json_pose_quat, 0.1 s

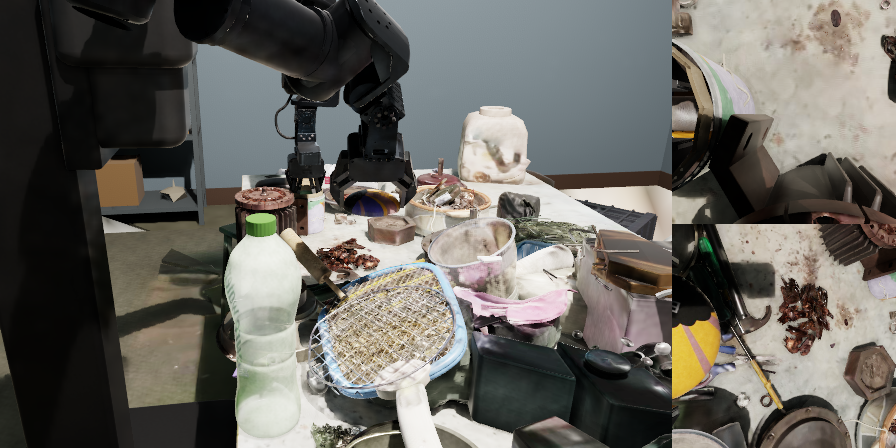R 334 -281 202, 9 50 -86, 98 -17 0, 87. L 284 160 55, 0 0 -100, -100 4 0, 32. Camera 133 -1102 476, 16 92 -34, 99 -17 1
{"right": {"position": [0.334, -0.281, 0.202], "rotation": [0.168, -0.740, -0.620, -0.200], "gripper": 0.087}, "left": {"position": [0.284, 0.160, 0.055], "rotation": [0.001, -0.693, 0.721, -0.002], "gripper": 0.032}}

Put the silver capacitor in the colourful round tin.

{"right": {"position": [0.335, -0.281, 0.202], "gripper": 0.046}, "left": {"gripper": 0.042}}
